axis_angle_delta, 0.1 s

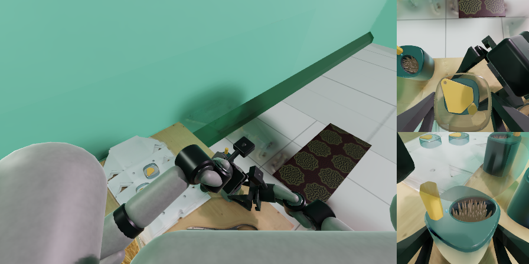R 388 -58 39, 29 89 -36, 95 -31 0, 61. L 387 -49 132, 38 -49 -78, -79 -61 0, 56. Base. Camera 65 60 653, 69 0 -72, 0 -100 0

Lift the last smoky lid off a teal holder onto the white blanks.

right position: -0.1 0.0 -0.2; rotation: -0.25 0.95 -0.18 0.2; gripper: 8.6
left position: 0.3 1.8 0.9; rotation: -0.13 -0.87 0.48 0.8; gripper: 4.7
base: 0.0 0.0 0.0
